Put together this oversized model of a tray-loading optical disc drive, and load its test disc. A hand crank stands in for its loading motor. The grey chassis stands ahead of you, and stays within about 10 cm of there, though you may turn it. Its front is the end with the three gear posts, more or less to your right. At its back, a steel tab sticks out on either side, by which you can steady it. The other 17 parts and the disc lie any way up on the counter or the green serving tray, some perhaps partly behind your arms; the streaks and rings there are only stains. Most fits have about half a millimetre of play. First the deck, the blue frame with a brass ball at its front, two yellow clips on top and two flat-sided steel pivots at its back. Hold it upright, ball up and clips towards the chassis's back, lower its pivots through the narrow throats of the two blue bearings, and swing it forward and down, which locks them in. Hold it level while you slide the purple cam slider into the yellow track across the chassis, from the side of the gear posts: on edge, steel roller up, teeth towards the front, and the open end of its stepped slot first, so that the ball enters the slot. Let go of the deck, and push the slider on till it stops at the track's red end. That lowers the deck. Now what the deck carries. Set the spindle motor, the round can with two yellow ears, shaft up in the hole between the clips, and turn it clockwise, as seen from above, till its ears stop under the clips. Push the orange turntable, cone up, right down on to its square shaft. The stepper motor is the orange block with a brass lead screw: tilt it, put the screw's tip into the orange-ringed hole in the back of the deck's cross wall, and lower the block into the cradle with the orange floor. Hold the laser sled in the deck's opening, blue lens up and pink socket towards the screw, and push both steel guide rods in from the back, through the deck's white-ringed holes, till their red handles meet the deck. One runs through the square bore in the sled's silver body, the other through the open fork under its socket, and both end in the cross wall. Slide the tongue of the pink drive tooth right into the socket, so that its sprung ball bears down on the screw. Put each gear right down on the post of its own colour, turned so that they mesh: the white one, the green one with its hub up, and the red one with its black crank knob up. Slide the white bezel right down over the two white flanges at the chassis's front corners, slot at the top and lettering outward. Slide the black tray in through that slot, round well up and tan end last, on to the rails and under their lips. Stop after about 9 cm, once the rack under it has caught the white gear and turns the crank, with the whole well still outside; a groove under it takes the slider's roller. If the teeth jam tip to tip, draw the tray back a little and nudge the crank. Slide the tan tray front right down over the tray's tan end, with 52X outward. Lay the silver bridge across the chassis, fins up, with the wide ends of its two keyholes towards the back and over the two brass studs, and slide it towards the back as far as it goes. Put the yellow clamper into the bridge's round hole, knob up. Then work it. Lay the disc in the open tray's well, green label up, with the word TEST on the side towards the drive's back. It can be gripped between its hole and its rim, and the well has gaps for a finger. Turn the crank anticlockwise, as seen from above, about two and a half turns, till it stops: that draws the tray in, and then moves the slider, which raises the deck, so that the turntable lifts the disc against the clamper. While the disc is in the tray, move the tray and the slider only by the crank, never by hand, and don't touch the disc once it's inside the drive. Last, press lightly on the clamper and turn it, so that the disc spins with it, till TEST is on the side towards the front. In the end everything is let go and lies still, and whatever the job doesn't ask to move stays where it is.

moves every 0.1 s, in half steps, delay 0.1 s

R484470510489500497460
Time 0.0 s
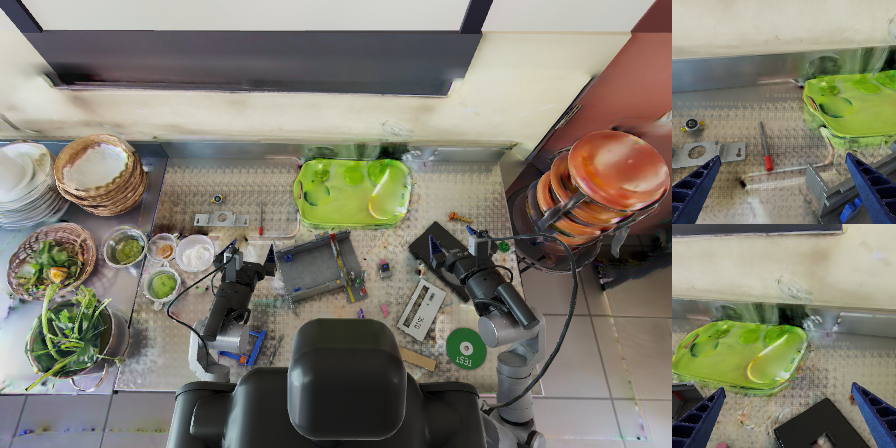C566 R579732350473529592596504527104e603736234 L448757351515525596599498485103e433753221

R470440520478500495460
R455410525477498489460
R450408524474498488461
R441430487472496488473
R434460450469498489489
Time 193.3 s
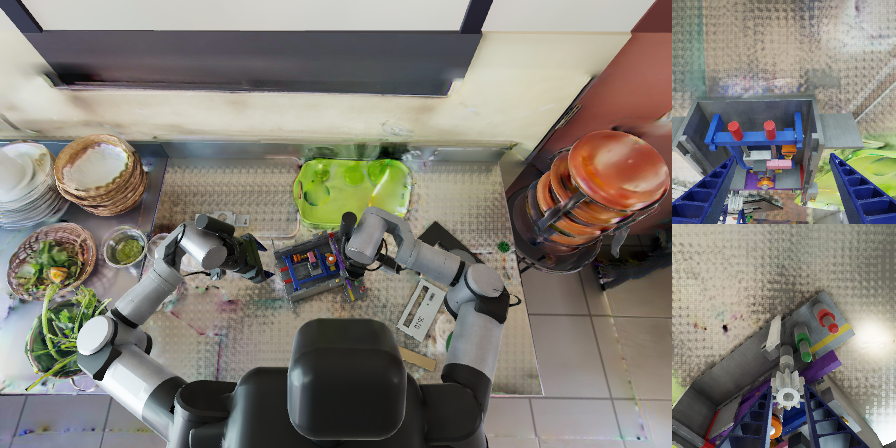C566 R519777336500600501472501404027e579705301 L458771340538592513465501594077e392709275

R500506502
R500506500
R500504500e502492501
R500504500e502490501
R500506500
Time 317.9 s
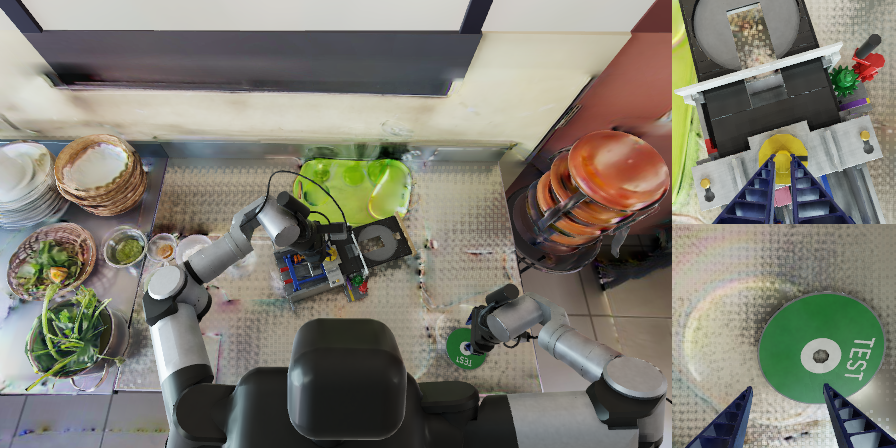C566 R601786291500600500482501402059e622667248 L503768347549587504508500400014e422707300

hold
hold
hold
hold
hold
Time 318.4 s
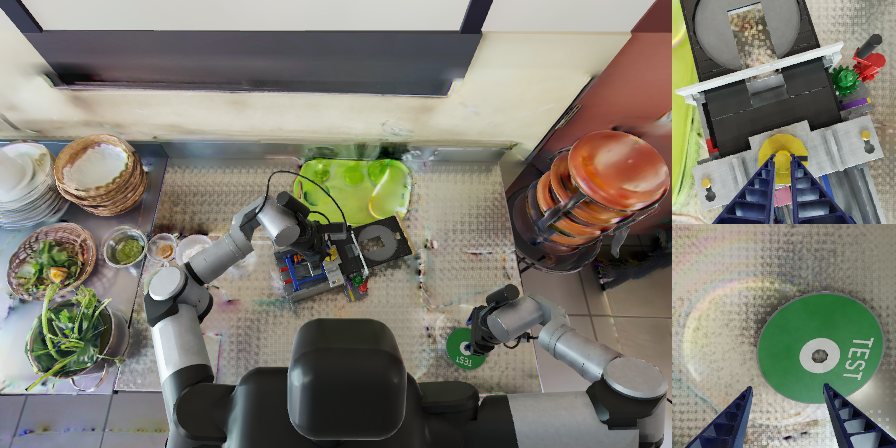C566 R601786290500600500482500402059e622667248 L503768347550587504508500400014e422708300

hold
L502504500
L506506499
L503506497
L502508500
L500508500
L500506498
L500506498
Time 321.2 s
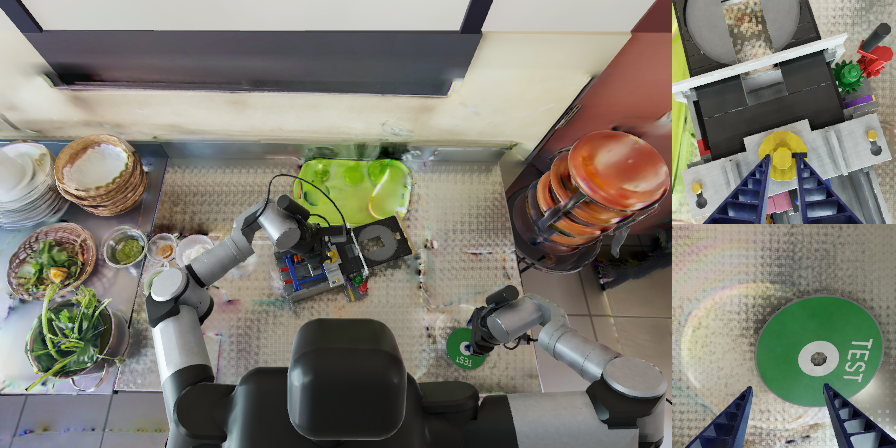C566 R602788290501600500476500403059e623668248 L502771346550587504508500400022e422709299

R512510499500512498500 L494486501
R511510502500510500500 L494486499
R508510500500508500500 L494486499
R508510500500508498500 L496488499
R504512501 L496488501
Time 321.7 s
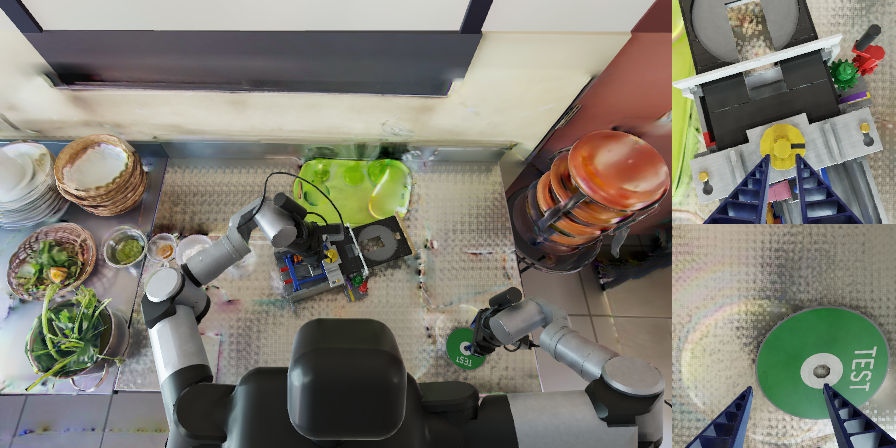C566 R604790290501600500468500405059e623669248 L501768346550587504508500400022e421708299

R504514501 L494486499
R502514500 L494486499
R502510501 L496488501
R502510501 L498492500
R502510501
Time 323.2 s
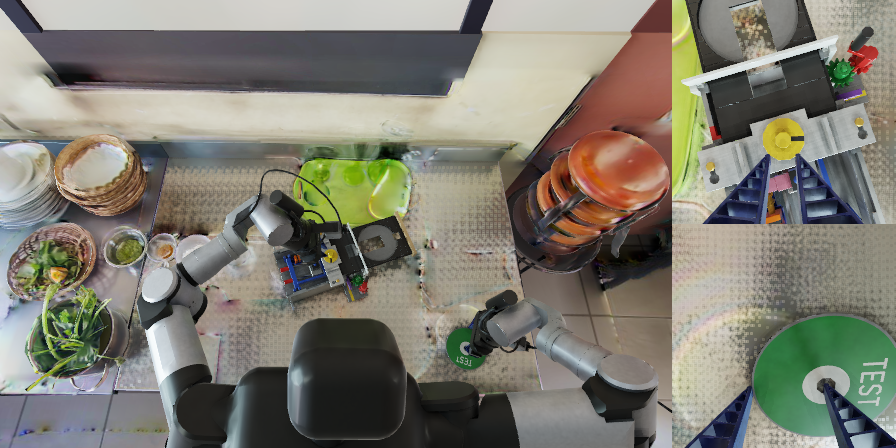C566 R604794290502600500468500405059e623672249 L499766346550587504508500400022e419707299

hold
R500502500500500500460
R500502500500500500460
R500502500500500500460
R500502500500500500460
R500502500500500500460
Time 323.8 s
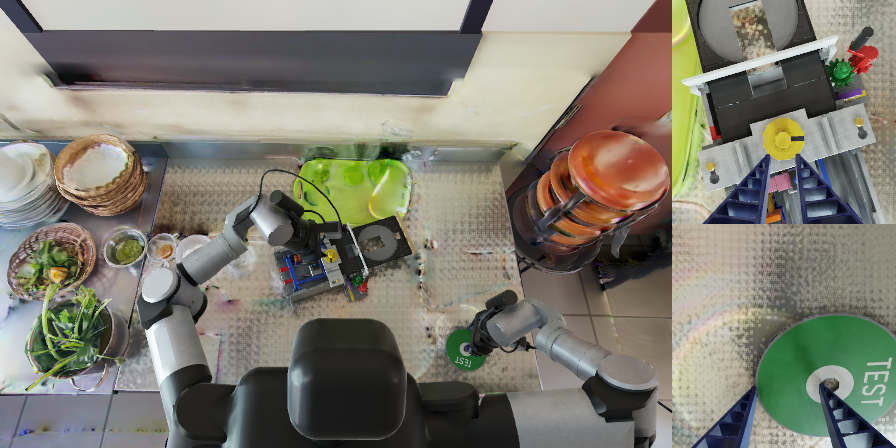C566 R604794290502600500467500405052e623672249 L499766346550587504508500400022e419706299

hold
R500482500
R500462500
R485444524500508500490
R466438545502514500490
R446432573504522501490
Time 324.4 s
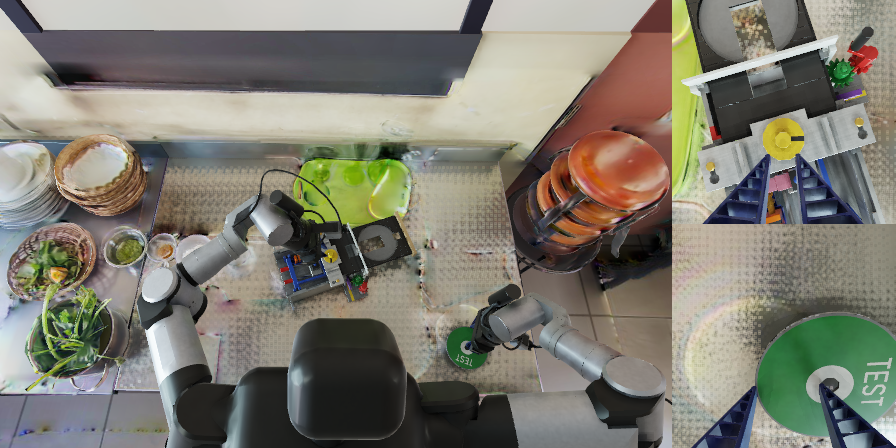C566 R602786292502600498462499407052e623669249 L499766346550587504508500400022e419706299

R434430586502528501490
R428436596502530501490
R429440597504530499490
R426462600504530501490
R421482608504530501490
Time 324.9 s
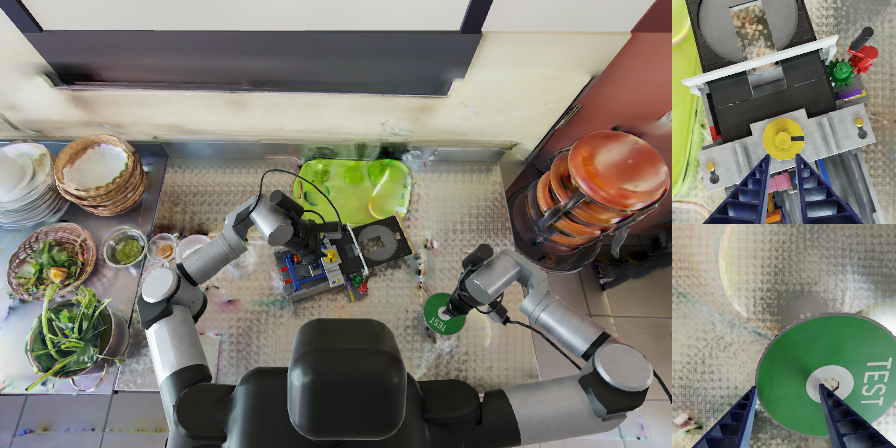C566 R583770315501600499436500423052e620680263 L499766346550587504508500400022e419706299

R421494606502530501490e453584602
R421494606502530501490e438572599
R420496604500532502490
R421496606500532500490
R424498603500534500490
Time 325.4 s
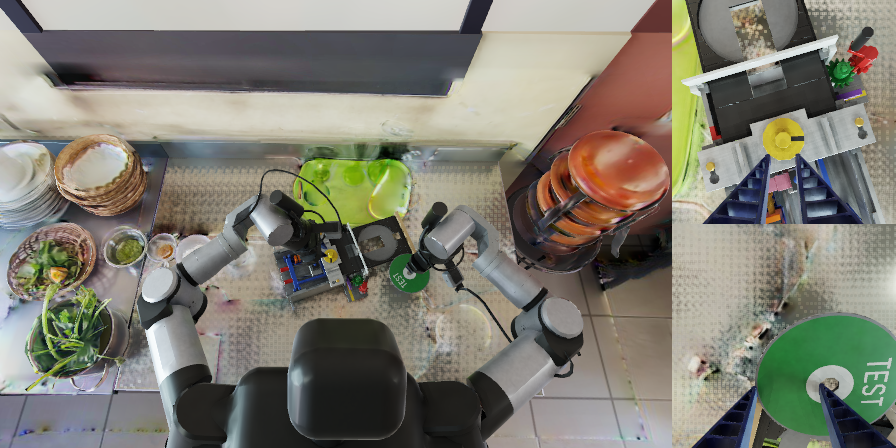C566 R564770339500600499418499443052e607695285 L499766346550587504508500400022e419706299

R424496601500534500490
R435504588500528500490
R444512575500524500490
R475522541500516500490
R495526514
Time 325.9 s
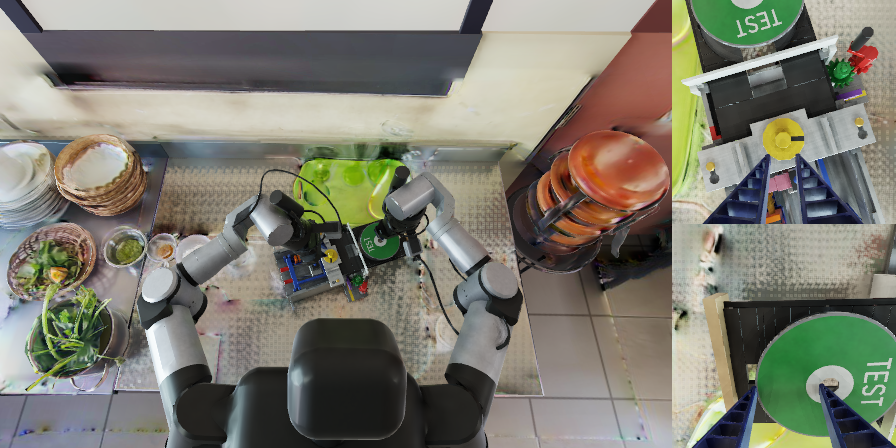C566 R546772361499600499407499464052e583699301 L499766346550587504508500400022e419706299

R506518501
R500506498
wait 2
R500502500
R500506500
R498508500500500498490
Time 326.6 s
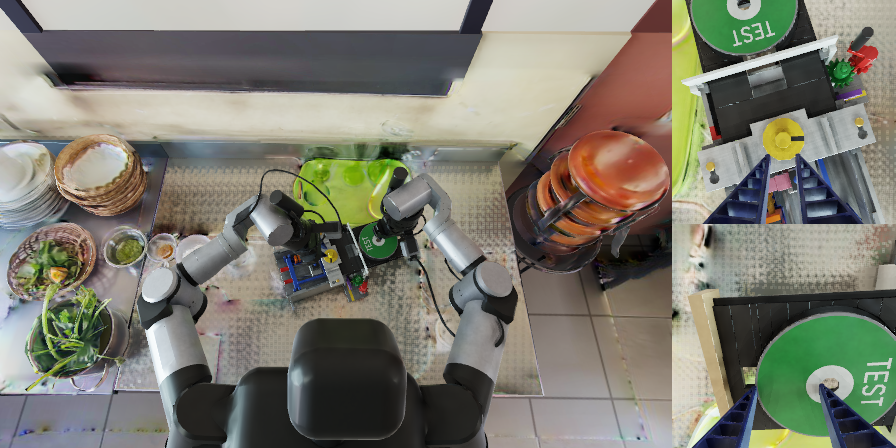C566 R546775362499600499406499466052e581700302 L499766346550587504508500400022e419706299

R498508499
R498506499
R500506500
R500508500
R502506500
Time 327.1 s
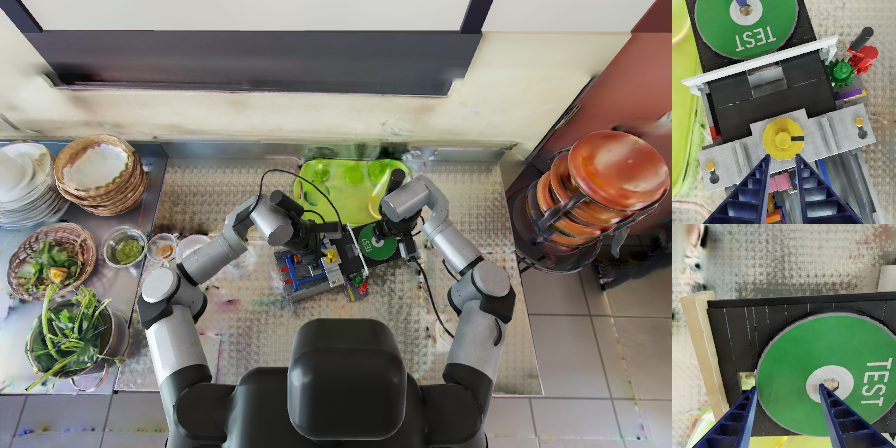C566 R546777362500600499406500466052e580701302 L499766346550587504508500400022e419706299

R501506498
R502506500
R502506500
R502506501
R500504500
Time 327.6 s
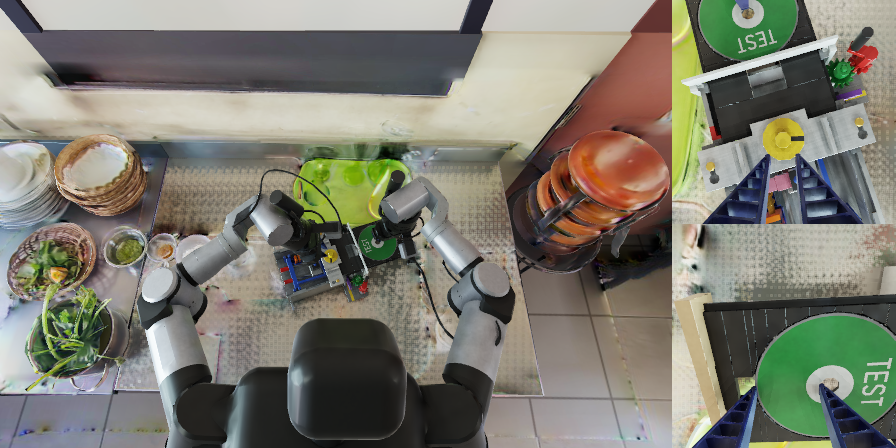C566 R546778361500600499406499466052e580702302 L499766346550587504508500400022e419706299

R500500500
hold
hold
hold
R500500500500500500514
R500500500500500500507
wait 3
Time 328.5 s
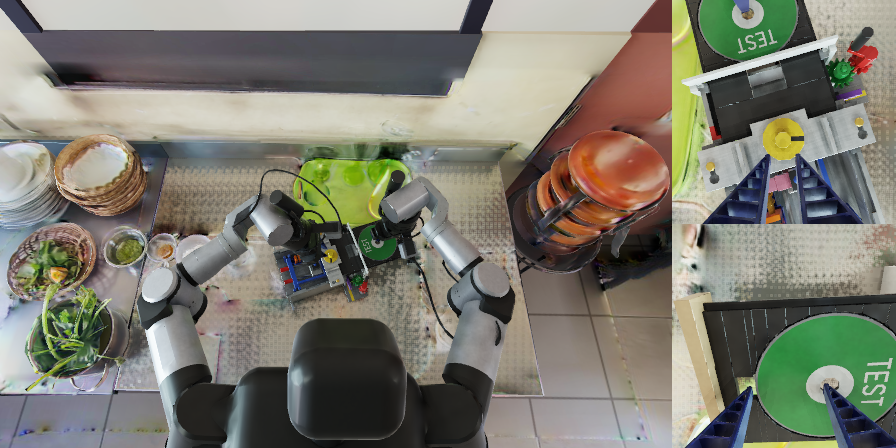C566 R546778361500600499406499466059e580702302 L499766346550587504508500400022e419706299

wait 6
R500482500 L488488501499494502500
R500462500 L476478502497488503500
R495450497500492502500 L461488509488464509500
R491450490501486504500 L449506512477440516500
R479464466503462505500 L444512514478436518500
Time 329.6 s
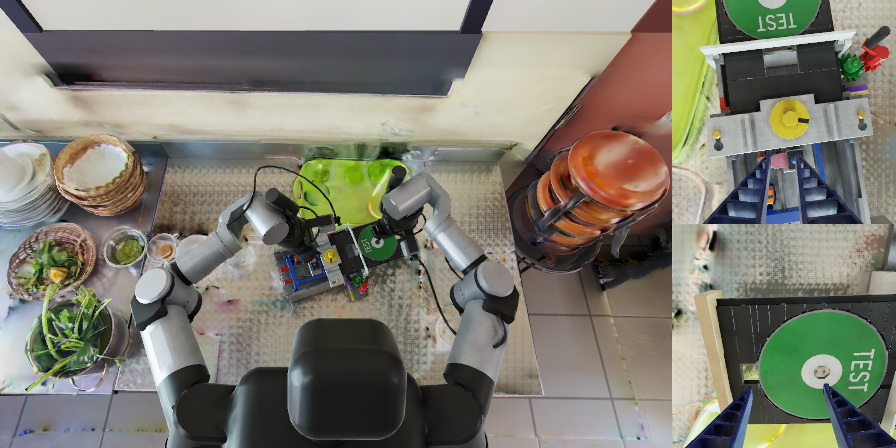C566 R546771360500600498407499463059e582699302 L493764347544589507530493405022e417704299

R466478446504440509500 L442512516478434518500
R461490431503432512500 L443514518481432517500
R461490431505430511500 L443514518485432516500
R460490429507430511500 L442514514487432515500
R460490429509430510500 L442514516489430515500
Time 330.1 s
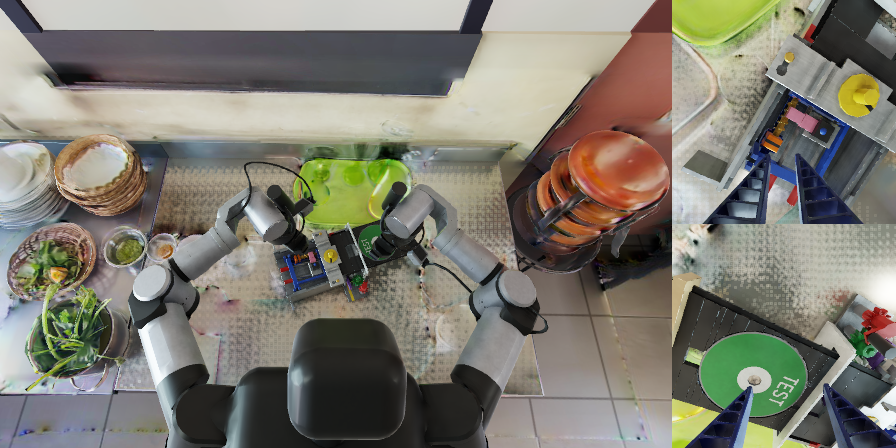C566 R536766344491600500448495415059e592699297 L476767351521597512586487451022e417701300

R462492429509430510500 L442514516493430514500
R460490429509430510500 L442514516497430513500
R468492446508446508500 L442512516499430513500
R476494461506460507500 L442514514501430512500
R489496480503480503500 L453510511500444510500
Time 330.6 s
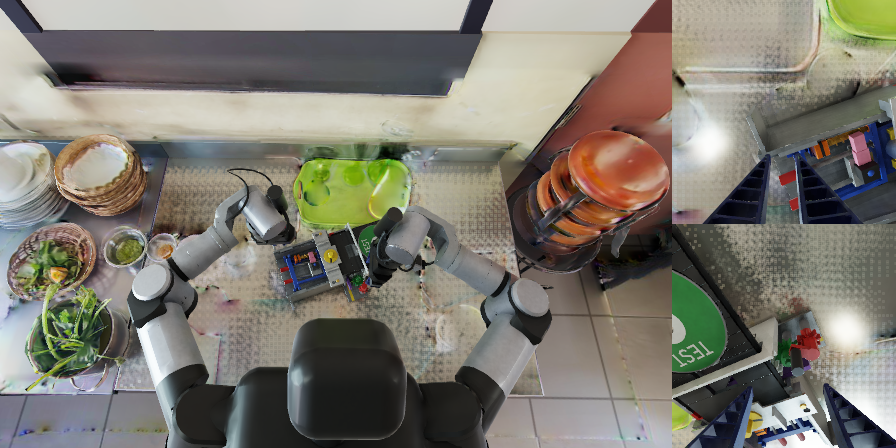C566 R528765329484599500497500400059e597700293 L463771355502599516599496510022e417700300

R497498495 L467510508500460508500
L485506506501480504500
L496500501
hold
hold
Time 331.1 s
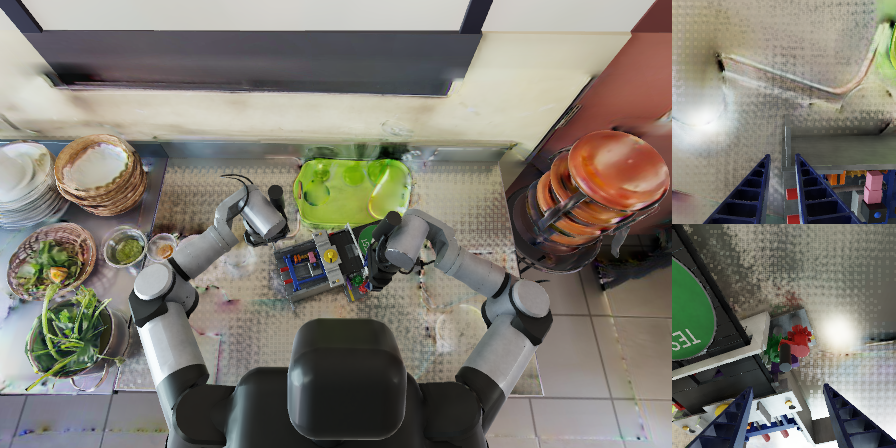C566 R527764327483599500503500400059e598700293 L457772356494599516594500534022e417701300

hold
R502508501500502500469 L505512503
R502518501500502500469 L507522504
R502526500498500500482 L507528502
R501530498 L503526503
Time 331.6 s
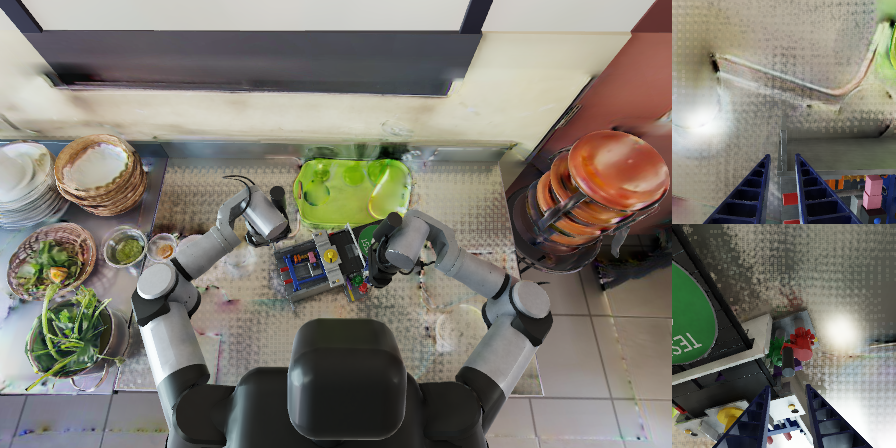C566 R527766328482598500502501400029e598701292 L458774356494599516594500534022e418702300

R501520498 L500516502
R500516498 L499514502
R500518500 L499514502
R500520498 L500516500
R500514498 L500512502
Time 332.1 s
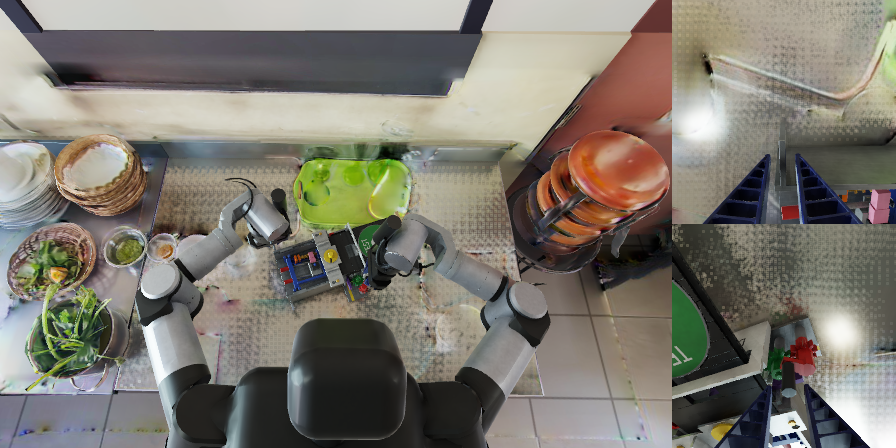C566 R527772328482598500502500400028e598703292 L458779357494599516594500534022e419704300

R500508498 L500512502
R500504498 L499514502
L499516502
L499514502
L500508500
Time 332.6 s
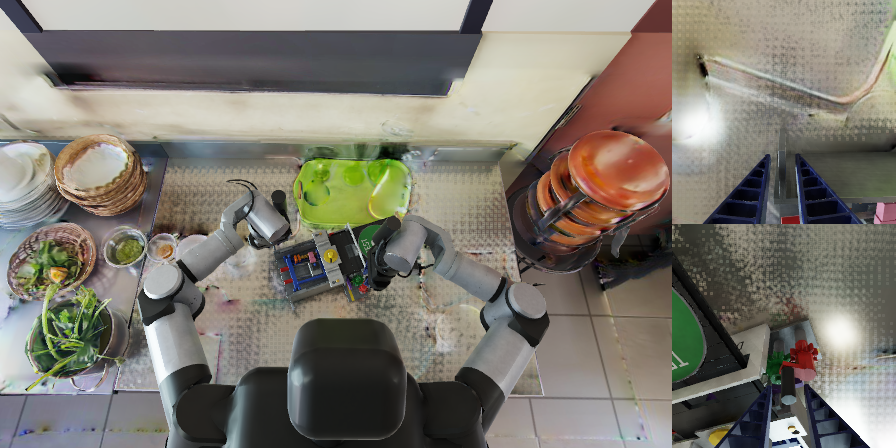C566 R527772328482598500502500400028e598704292 L458782357494599516594500534022e420705300

hold
hold
hold
R502500500500500500472 L500502500500502502477
R502500500500500500472 L500502500500502500478
R500500502500500500486 L502500500500500500491
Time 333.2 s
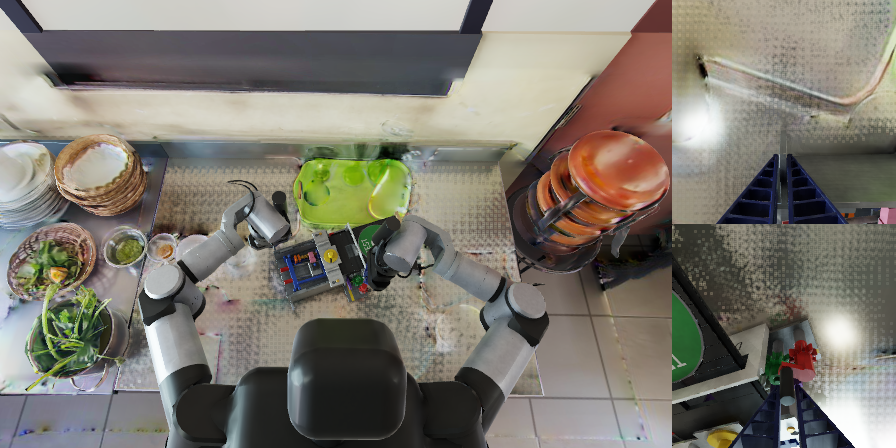C566 R527773327482598500502500400010e598704292 L458782357494598516594500534005e420705300

R500500500500500500491
R500500500500500500491
R500500500500500500491
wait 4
R492500500
R484498500
R487498499
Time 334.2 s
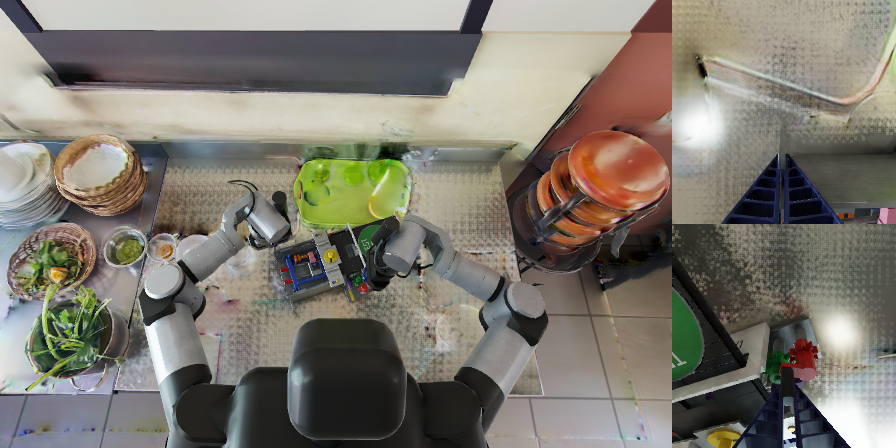C566 R526773328482598500502500400010e597704292 L458782357494598516594501534005e420705300

R489500497
R486502493
R482502486
R481500482
R484500477
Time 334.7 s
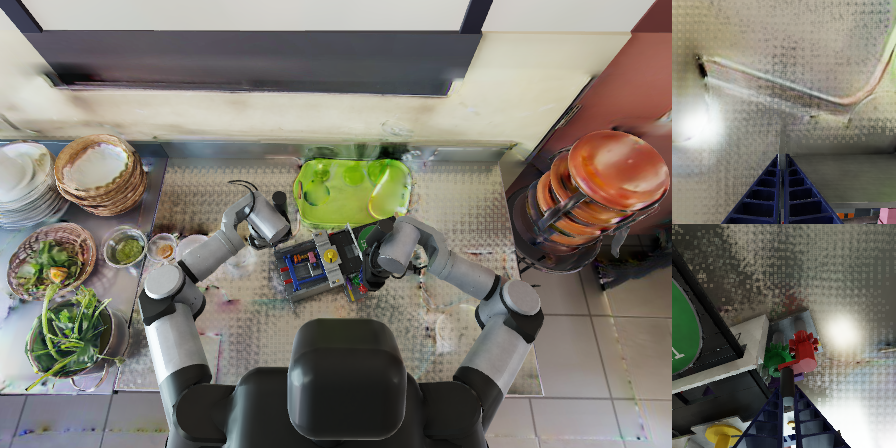C566 R523773327483599501501501400010e595704293 L458782357493598516594501534005e420705300

R488502476
R495502479
R501502479
R504502481
R506502482
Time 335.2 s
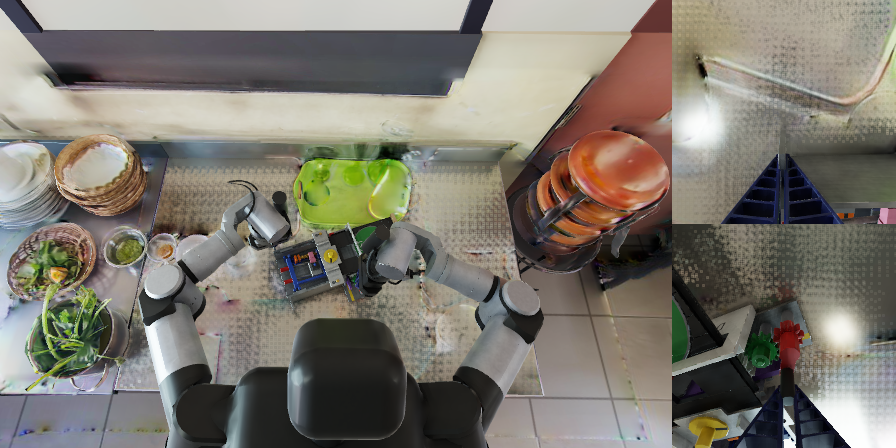C566 R521772323482598500502501400010e596705293 L458782357493598516594501534005e420705300

R505504488
R504502493
R505502495
R505502495
R505502497
R505502497
R503502497
R503502497
R503502497
R503502497
R503502497
R503502497
R504502499
hold
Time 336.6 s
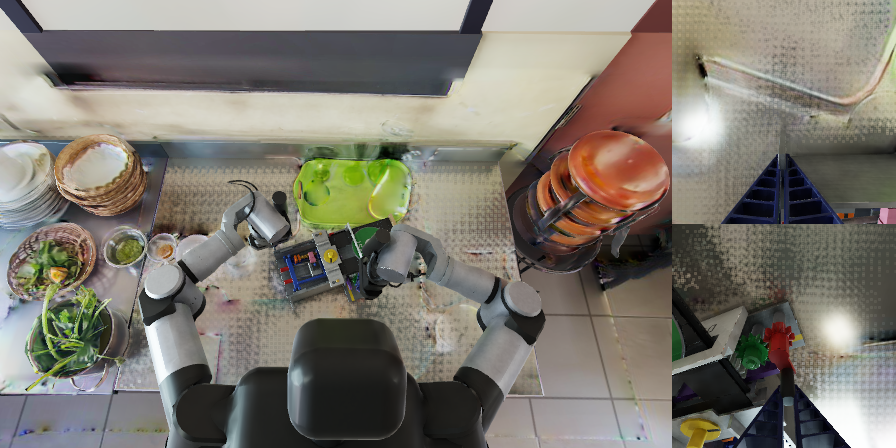C566 R522773322482598500502500400010e596705292 L458782357493598516594501534005e420705300

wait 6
R505502495
R508502490
R514500488
R516500490
R519500493
